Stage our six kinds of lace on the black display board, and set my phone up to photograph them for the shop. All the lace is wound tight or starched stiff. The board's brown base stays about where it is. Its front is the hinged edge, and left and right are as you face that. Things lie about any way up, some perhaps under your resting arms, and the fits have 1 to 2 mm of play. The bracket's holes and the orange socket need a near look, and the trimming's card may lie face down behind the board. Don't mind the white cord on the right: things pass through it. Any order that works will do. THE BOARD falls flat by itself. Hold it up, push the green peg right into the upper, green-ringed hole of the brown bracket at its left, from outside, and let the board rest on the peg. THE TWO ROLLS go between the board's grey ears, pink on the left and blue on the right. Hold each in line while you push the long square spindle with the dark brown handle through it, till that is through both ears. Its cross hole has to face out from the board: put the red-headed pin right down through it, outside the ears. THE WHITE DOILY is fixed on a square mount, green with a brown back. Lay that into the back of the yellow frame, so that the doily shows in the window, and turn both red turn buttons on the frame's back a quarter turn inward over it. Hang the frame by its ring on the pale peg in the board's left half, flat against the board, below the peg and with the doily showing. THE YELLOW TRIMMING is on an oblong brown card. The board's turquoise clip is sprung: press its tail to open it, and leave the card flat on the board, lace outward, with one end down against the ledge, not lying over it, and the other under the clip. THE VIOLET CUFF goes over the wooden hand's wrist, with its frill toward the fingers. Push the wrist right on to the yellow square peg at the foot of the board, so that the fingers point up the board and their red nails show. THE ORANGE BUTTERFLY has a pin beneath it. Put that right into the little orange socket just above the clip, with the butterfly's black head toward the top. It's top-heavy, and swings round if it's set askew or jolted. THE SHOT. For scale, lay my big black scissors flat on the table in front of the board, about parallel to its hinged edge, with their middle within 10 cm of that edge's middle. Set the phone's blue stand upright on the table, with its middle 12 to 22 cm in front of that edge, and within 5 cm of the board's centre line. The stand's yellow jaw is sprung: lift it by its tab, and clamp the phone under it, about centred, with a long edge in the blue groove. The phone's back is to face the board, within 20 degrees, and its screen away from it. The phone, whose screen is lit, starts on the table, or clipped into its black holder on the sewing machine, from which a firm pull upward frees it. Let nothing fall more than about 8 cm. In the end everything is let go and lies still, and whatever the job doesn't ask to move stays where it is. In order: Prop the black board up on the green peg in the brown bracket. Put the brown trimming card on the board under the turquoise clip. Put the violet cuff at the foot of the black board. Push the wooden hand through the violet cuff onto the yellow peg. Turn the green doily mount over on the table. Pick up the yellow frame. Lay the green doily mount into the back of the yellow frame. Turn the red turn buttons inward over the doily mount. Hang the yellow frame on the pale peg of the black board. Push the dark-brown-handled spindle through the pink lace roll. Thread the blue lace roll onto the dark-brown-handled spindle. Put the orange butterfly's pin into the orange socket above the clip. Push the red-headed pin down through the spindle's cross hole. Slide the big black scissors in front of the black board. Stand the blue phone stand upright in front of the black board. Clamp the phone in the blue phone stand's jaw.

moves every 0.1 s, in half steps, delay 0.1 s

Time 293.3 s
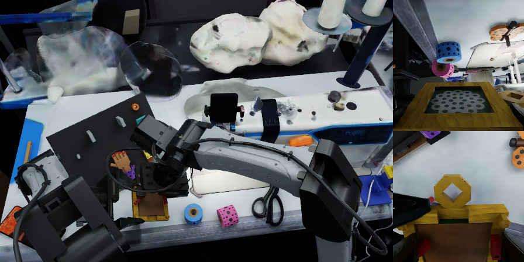C555 R475678331460592496590540517068 L469679326577561517486489599082

R492496497500498502490
R490496497500498504490
R488494497500498506490
R486492495502498506490
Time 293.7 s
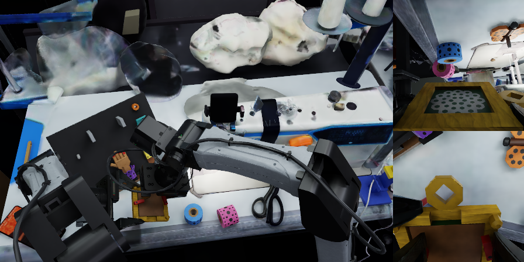C555 R477679331463593496591537517055 L469679326577562517487490599082

R485492493501498508490
R481492490499496510494
R481490490499496510500
R481490490499496510500
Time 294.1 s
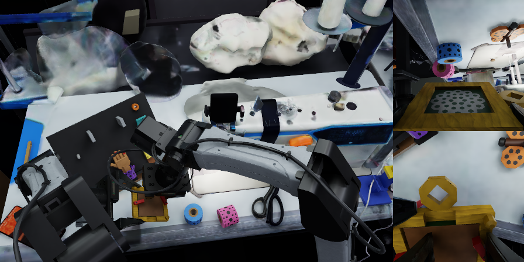C555 R477679331464593497592536517045 L469679326577562517487490599082

R481490490499496510500
R481490490499496510500
R481490490499496510500
R481492490499496510500
R483492491499498508500
R491494491
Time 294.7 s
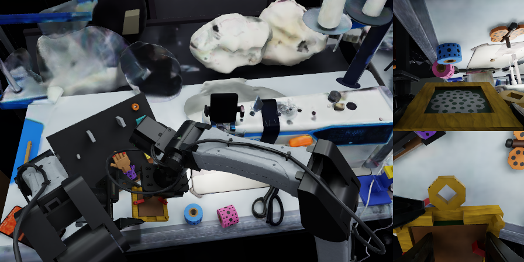C555 R475678331460592497590539518045 L469679326577562517487490599082

R506500496
R520504502498504494500
R520506502498504494500
R520506502499504492500
R520506502498504494500
R520506502498502494500
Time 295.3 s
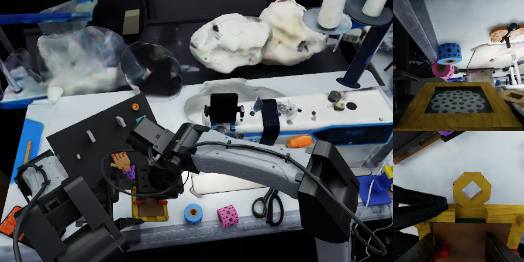C555 R472678330457590496588543520044 L469679326577562517487489599082

R520506502498502494500
R516504501500502494500
R510504501
R508502501
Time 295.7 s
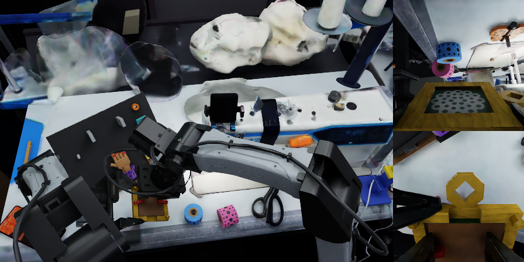C555 R473678330457590496589543518044 L469679326577561517486490599082

R506504500
R506504500
R504504500
R504502500
hold
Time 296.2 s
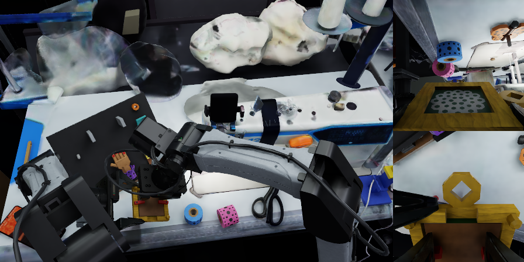C555 R474678330458591496589542518044 L469679326577561517486490599082

hold
R496498502
R494498502
R494498502
R496498498
R496498494500498500500
R497498490
R497496486
R495496484498498500500
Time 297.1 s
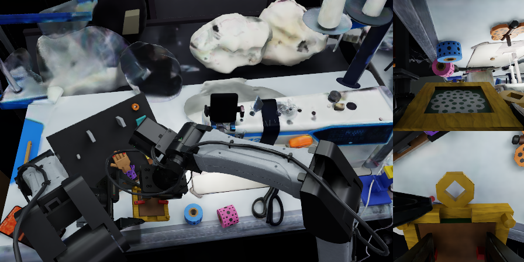C555 R475678330460591497590540518044 L469679326577561517486490599082

R496494480
R495494482
R495494482
R495494482
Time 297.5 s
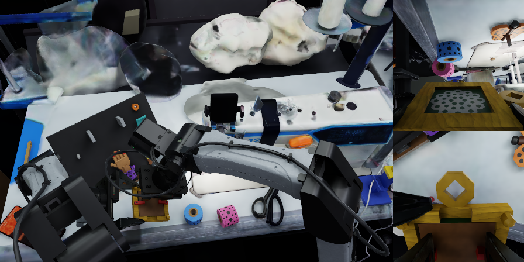C555 R475678330460592498590540518044 L469679326577561517486490599082

R495494482
R495488490
R496484500
R500472504
R504464506
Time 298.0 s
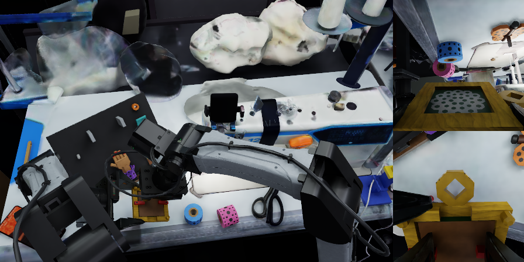C555 R475678329461592497590539518044 L469679325577561517486490599082

R501468508
R499476510
R493478517504500506500
R488476523505500508500 L500500496
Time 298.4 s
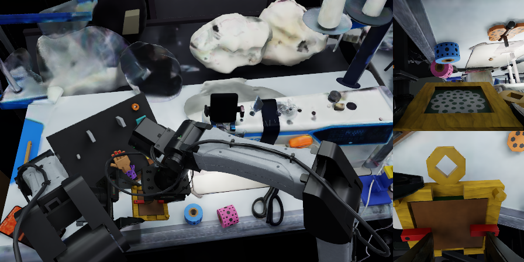C555 R477677327464593493591537517044 L469679326577561518486489598082

R486474525507500511500 L500500496
R484474527507500511500 L500500496
R484480521507500511500 L500500496
R488486519505500508500 L500500496
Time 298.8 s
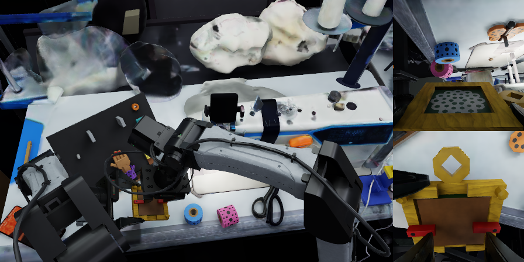C555 R477675327463593493591538518044 L469679326577561518486489598082

R491494511504500504500 L500500496
R496496506 L500500496
R496498502 L500500496
L500500496
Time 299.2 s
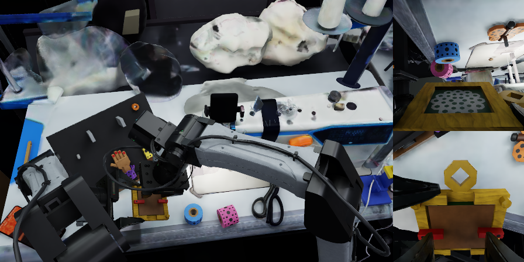C555 R476674329461592495590540519044 L469679326577561518486489598082

L502500496
L502500496
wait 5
R512492501512494499500
R522478504522486498500
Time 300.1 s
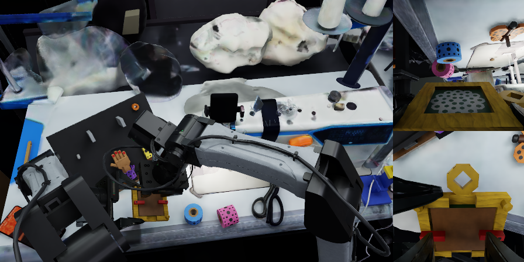C555 R475673329460592495590540519044 L469679326577561517486489599082

R530476504534478497500
R534480505543472495500
R532494503547468492540
R528504506549468490540
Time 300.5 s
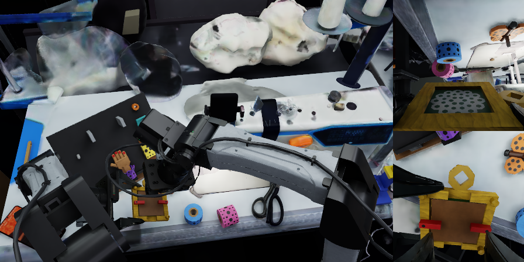C555 R479669330459591504587537533053 L469679326577561517486489599082

R523506512551468490537
R521504516551468492516
R519498518553468494508
R517496517553468494500
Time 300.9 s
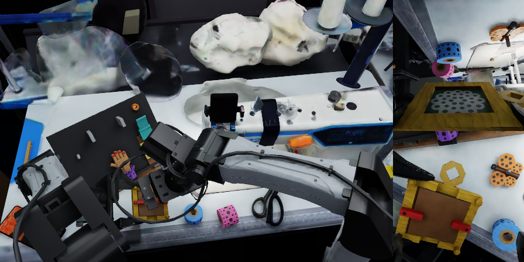C555 R483670330461590518581524554097 L469679326577561517486489599082

R517494517552468496500
R515494517552468496500
R515494517552468496500
R513492517554468496500
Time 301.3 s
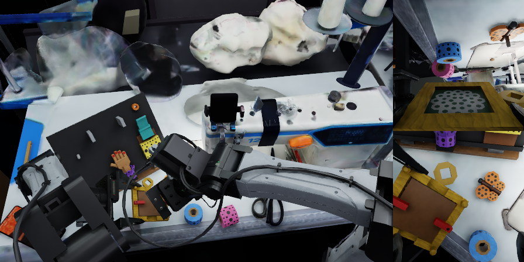C555 R487669331459586531571508570097 L469679326577561517486489599082

R511490517554468496500
R511488517554470496500
R509488517554470498500
R509486517554470498500
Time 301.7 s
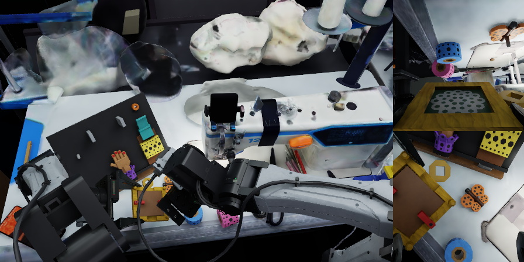C555 R490669332455578543558488581097 L469679326577561517486489599082

R509486515554468498500
R507484515554468498500
R505482514554468498500
R505482514552468498500
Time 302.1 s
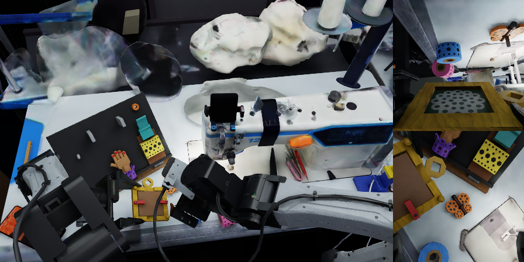C555 R494669333449568552543468584097 L469679326577561517486489599082

R505480514552470500500 L502498500506506502490
R507480515552470500500 L504496502512512505490
R509480515554470500500 L508494505519522510490
R507480515554468502500 L511490507529532514490
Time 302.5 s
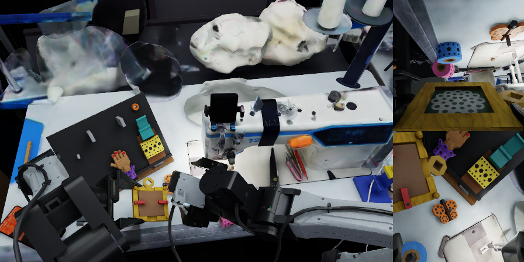C555 R496668334441557558528447580097 L469679326577561516489488599082

R505478510552466502500 L511488509535538519490
R504476506552464502500 L507484511539542519490
R502474502552464502500 L505486510539544519490
R502474500552462502500 L505486510539544519490
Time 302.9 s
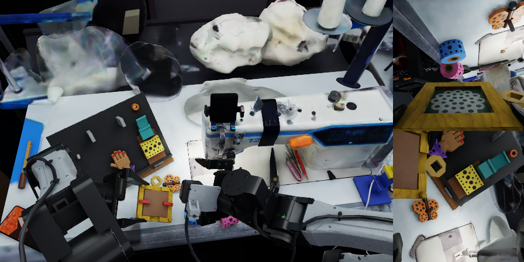C555 R500667336434544561515429569097 L472678326575565512507475596082

R502476498552462502500 L507488511539544517490
R502476498552460502500 L507486511541544517490
R500476494552460502500 L507486513541546517490
R501474492552458502500 L507486513541546517490
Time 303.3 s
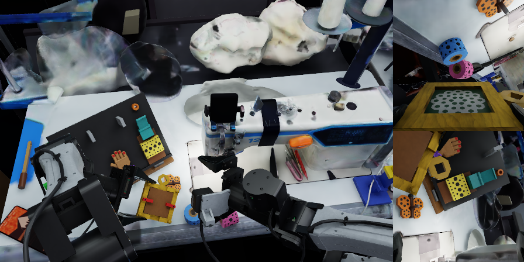C555 R503667338426533558504415552097 L474676327573568507528461588082

R495476486540468503500 L503488510531534513490
R497476486538468503500 L501488510531532513490
R499480484538466501500 L501488510531534513490
R503488488532472501500 L501488512529530510490
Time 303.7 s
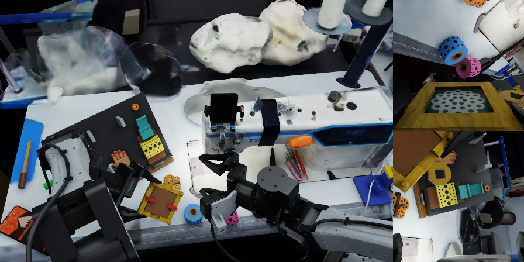C555 R504664338418523552496406535097 L476675328571571504544452576082

R505492486534470501500 L503488514531534511490
R503494484538466499500 L503488514533538513490
R499500482530470498500 L501488514529532510490
R497502484520478500500 L497490512523522508490
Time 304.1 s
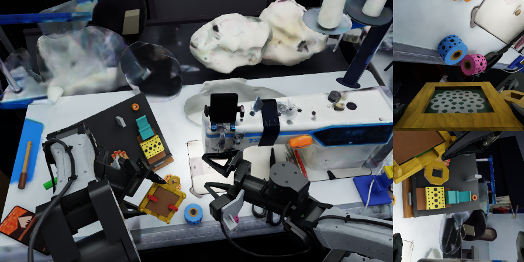C555 R506663339413516547492402519097 L477674328568573501557446562082

R492500479512484501500 L493494509516512505490
R495506484504490500500 L495494510514508505490
R497512488500494500500 L495494510512506505490
R499514490 L495494512512504505490
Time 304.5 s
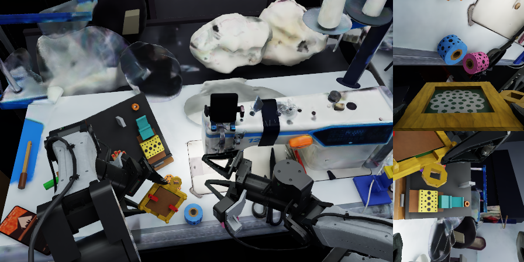C555 R506661338410512542492401511097 L477674328568574500560444557082

R498512494 L495494512510504505490
R498506496 L495498510508502503490
L497500508
L498502504
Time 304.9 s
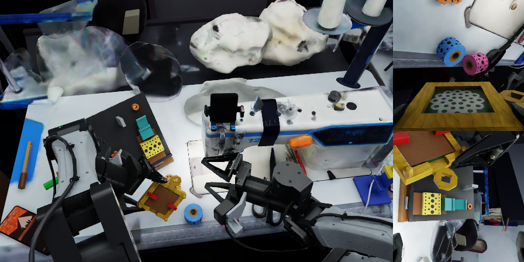C555 R506663337410513541491401511097 L477673329567575501562443554082

L498502504
L498502504
hold
hold
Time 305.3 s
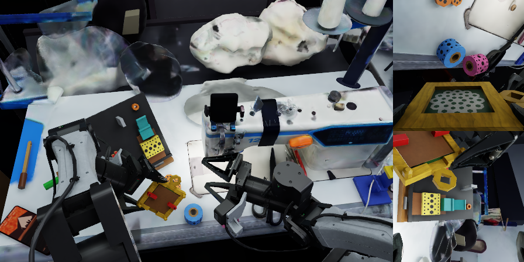C555 R506662337409512541491401511097 L477673330566575502563443553082

hold
hold
hold
R504502502512490497500 L506498500508512503490
R508502505524482496500 L510494503515526507490
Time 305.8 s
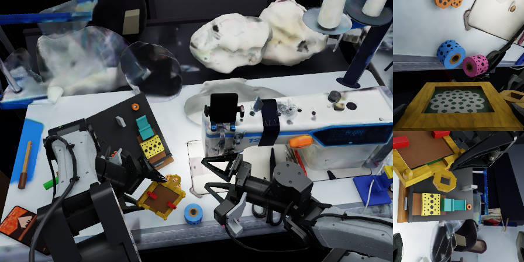C555 R506663337409512540491401511097 L477673330566575503563443553082

R501500508535474495500 L514492505525536510490
R492492505543470495500 L513488507529542510490
R484484499536474499500 L509488509531544511490
R482470499530482504500 L509488509531546511490
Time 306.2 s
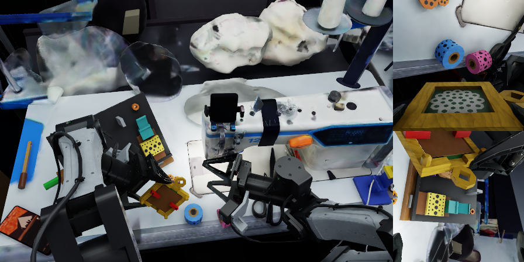C555 R506667338406514533486401502097 L479672330564577500572440535082

R484464503524490506500 L509490507531546511490
R483468509516496505500 L511490507531546511490
R483474511512498505500 L509488507531548511490
R483480511510498505500 L509488509531548511490
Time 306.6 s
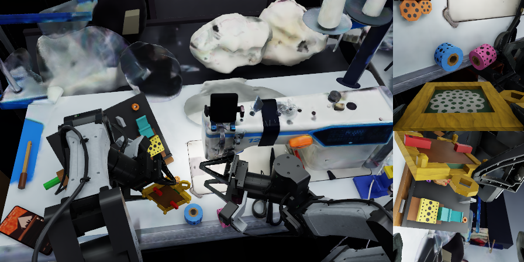C555 R505665338405510528487401494097 L481671332560580498580440509082

R489482511508500503500 L509488509531548511490
R491480511508502503500 L511490507529548510490
R493478509508502503500 L511488507529548508490
R495478510508502503500 L511488507529548508490
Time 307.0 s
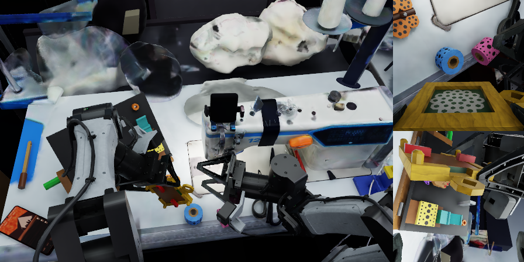C555 R503666338404510527488401494097 L483669333556583497581445481082

R495480512508502503500 L509488507529548508490
R497480512508502503500 L509488507529550508490
R497482510508502503500 L509486509529550508490
R500490506 L511486509529550508490
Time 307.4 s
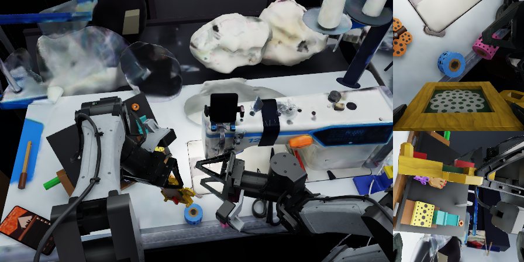C555 R503664338404509527489401492097 L485668334552585496575452455082

R500494504 L511486507529550508490
R502494504 L512488505527550508490
R502494504 L509488507527550508490
R502496502 L509486507527550508490
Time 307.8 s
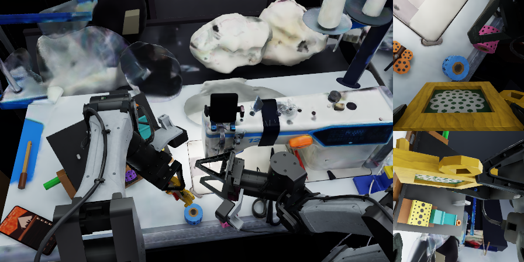C555 R502663338404508527489401491097 L487666336548588496563462432082

L511486507527550508490
L511488507527550508490
L511488507528550506490
L511486509528550506490
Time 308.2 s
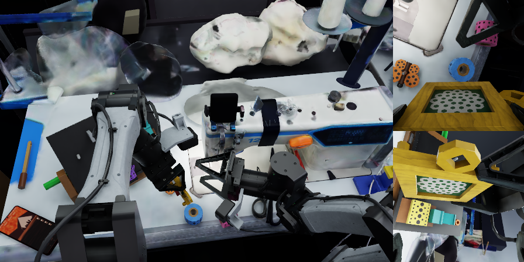C555 R502663339404508527489401490097 L489665337545589497545474415082

L511486511528550506490
L511484511529552508490
L511486511527552508490
L511486511527552508490
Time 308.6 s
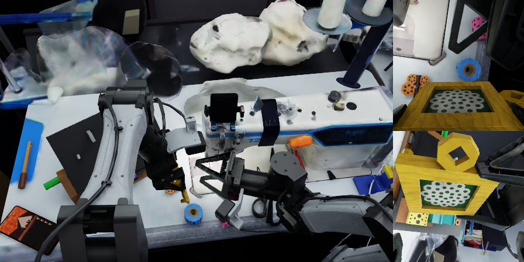C555 R502663339404508527489401490097 L491663338541591498523487404082

L511486511527550508490
L511488511525550508490
L507492509520536506490
L507490511520536506490
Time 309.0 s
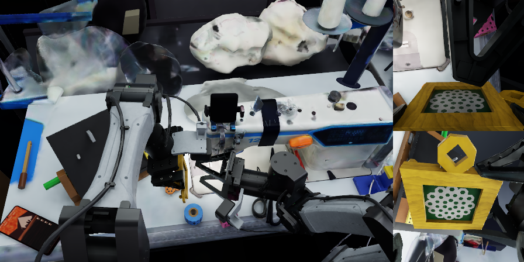C555 R502663339404508527489401490097 L493662339538592499500499400082

L509490511522540506490
L509490513520532504490
L507490513518528503490
L505492512516524503490
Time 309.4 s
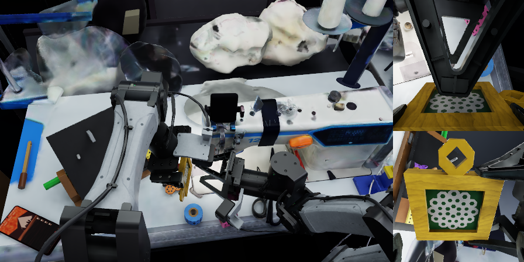C555 R502663339404508527489401490097 L494661339536593500483507402082

L505492512514518503490
L505492510510512503490
L503494510508506501490
L501494510506504500490
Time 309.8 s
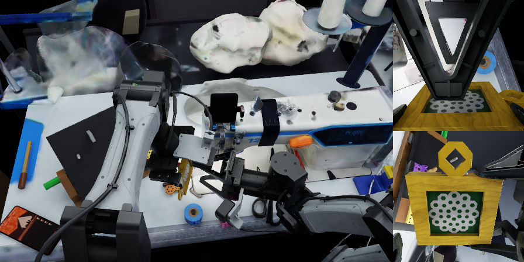C555 R502663339404508527489401490097 L495660340535594500475510404082

L501494508506502500490
L501494508
L501496508
L502496506
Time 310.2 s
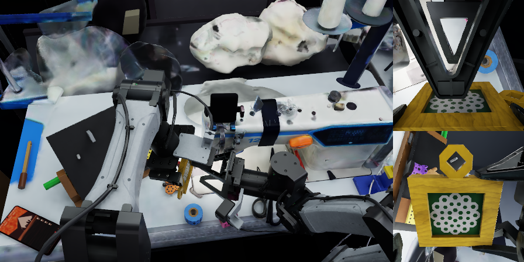C555 R502663339404508527489401490097 L495660340535594501474511404082

L502498504
hold
hold
hold
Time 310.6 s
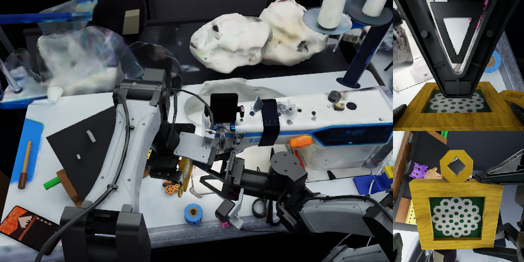C555 R503663339404508527489401490097 L495660341535594503474513404082

hold
R492502501
R484502505
R477504508
R471506510
R471506512
R471504512498500500500
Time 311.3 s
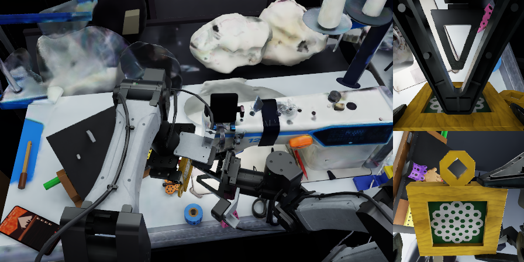C555 R500663339404508527489401490097 L495660341535594503474513404082

R473502510
R473502510
R477504508
R477508508
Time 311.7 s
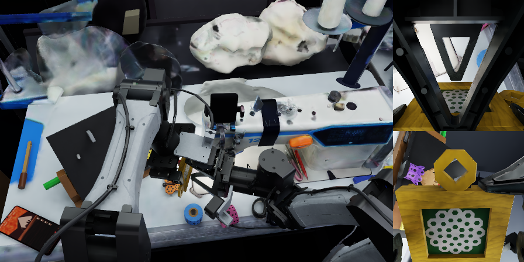C555 R497663341404508527489401489097 L495660341535594503474513404082

R477508506
R477508506
R484506505
R488504503
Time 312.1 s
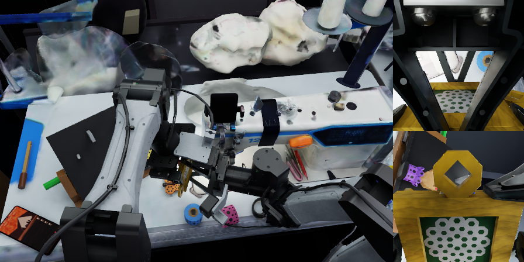C555 R494664341404508528489401489097 L495660341535594503474513404082

R492504501
R492504501
R492504501
R492504501
R494506502
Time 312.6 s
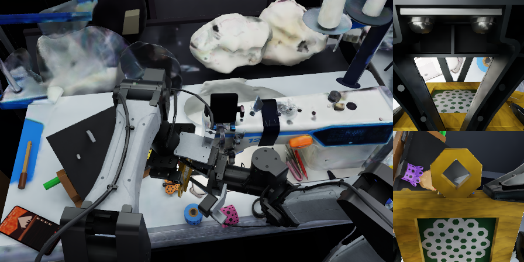C555 R494663342404508528489401490097 L495660341535594503474513404082

R496506500
hold
hold
hold
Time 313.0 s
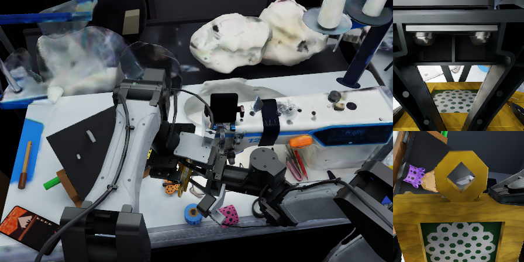C555 R493664342404508527489401490097 L495660341535594503474513404082

hold
R500500500498500500473
R500500500498500500473
R500500500498500500484
R500502500498500498487
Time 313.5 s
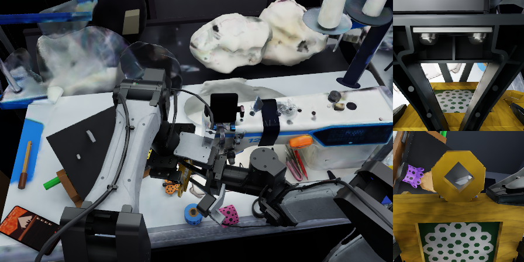C555 R493664342404508527489401490084 L495660341535594503474513404082

R500502500498500498487
R500502500498500500487
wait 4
L500500500498500500518
L500500500498500500518
L500500500500500500514
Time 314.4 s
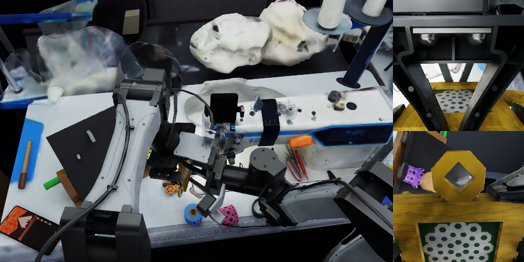C555 R493664342404509527489401491084 L495660341535594503474513404091

hold
R500494500
R500494500
R500494500 L496488500
R500494500 L490474499
R500494500 L480448496
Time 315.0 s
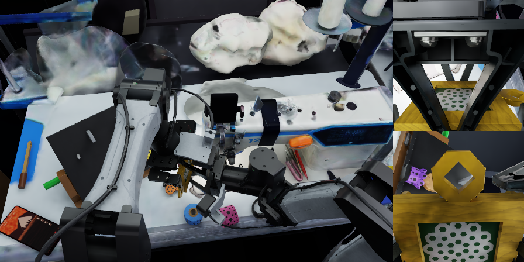C555 R493665342404509527488401493084 L495659341535594503474513404098

R500494500 L472430494
R500496500 L473450490492500501500
L481484486488500501500
L491512481484502501500
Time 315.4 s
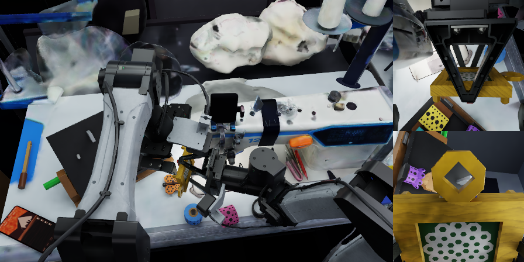C555 R493664342404508527489401492084 L492647343535593509474519405098

L495500484492498499500
L497482490502494498500
R494502500494504502490 L499452492514488495500
R488504499488508503490 L501424492527482494500
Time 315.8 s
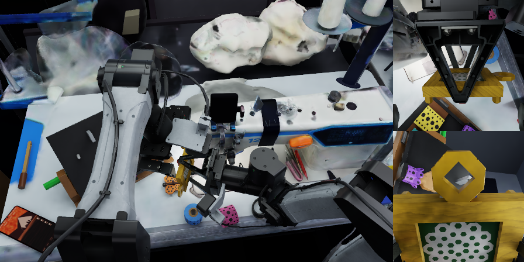C555 R493664342404508527489401491084 L492647341535593507473517405098

R486504501488508503490 L501428492527484494500
R480506504477514506490 L503424492529482492500
R471506508467522511490 L504426496529482492500
R473502506471520512490 L504442502523484494500
